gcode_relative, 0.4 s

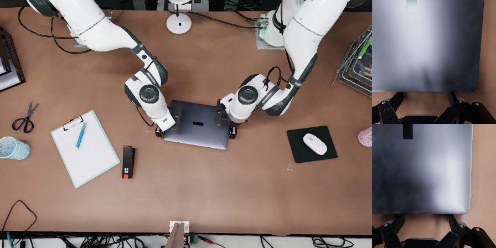R 520 -80 0, 1 7 -100, 99 -16 0, 88. L 526 250 0, 1 2 -100, -99 16 -1, 89. Camera 858 28 1039, -31 0 -95, -1 100 0

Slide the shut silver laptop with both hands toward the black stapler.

T1 G91 G1 X2.2 Y-11.7 Z2.0 A0.2 B-0.1 C1.3 S88.6
T2 G91 G1 X-4.2 Y-9.0 Z0.8 A0.0 B0.0 C1.5 S88.6
